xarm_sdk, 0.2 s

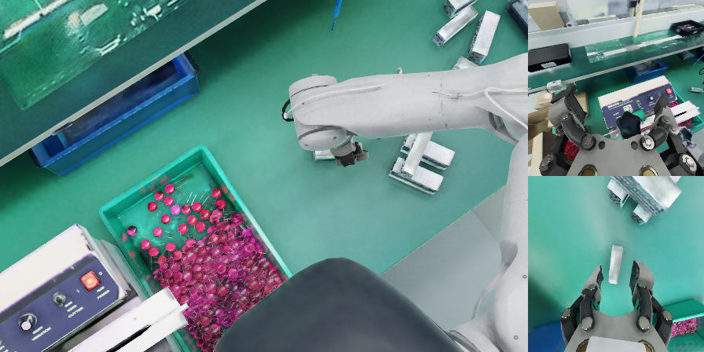R 350 -313 90, -14 -31 -94, -91 41 0, 49. L 355 449 490, 90 -35 -25, -37 -93 0, 121. Camera 181 6 1281, 17 -12 -98, -58 -82 0
right.set_servo_cartesian([350.2, -313.2, 90.2, -179.9, -20.1, -114.5])
right.set_gripper_position(347)
left.set_servo_cartesian([355.1, 448.7, 489.5, 179.4, -75.5, -20.9])
left.set_gripper_position(850)

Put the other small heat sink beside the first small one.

right.set_servo_cartesian([364.8, -298.7, 77.9, -179.8, -18.2, -121.9])
right.set_gripper_position(353)
